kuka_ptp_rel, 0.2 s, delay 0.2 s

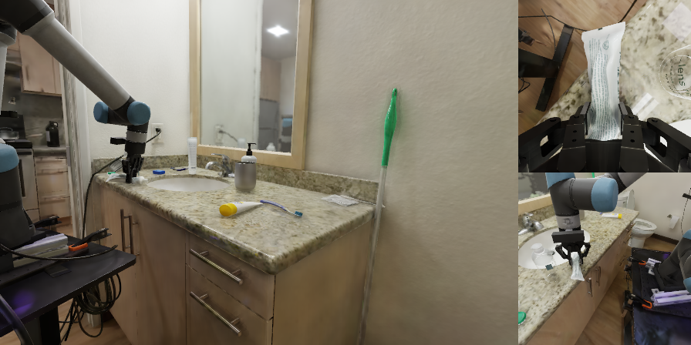R joints -202 -81 121 -126 -82 238, 475 -7 26, -3 17 -99, 99 17 0, 29. Camera -440 -732 230, 97 20 -15, 21 -98 3

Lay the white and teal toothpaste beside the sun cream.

PTP_REL {A1 -0.31, A2 -1.07, A3 -0.68, A4 1.77, A5 -0.01, A6 -0.13}
GRIP(0.4)
